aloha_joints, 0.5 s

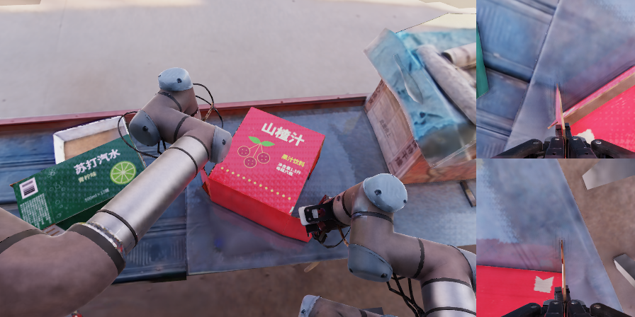R joints 70 -124 141 -108 -74 -84, 299 -198 158, 12 26 -96, -90 43 1, 3. L joints 60 -72 95 -104 -101 129, 513 102 155, -24 -10 -97, 37 -93 0, 3. Camera 60 25 995, 48 -4 -87, -8 -100 0
[1.043, -1.261, 1.662, -1.818, -1.771, 2.255, 0.03, 1.223, -2.166, 2.463, -1.888, -1.287, -1.461, 0.03]

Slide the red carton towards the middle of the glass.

[1.048, -1.265, 1.664, -1.815, -1.771, 2.261, 0.00, 1.231, -2.177, 2.473, -1.907, -1.281, -1.452, 0.00]
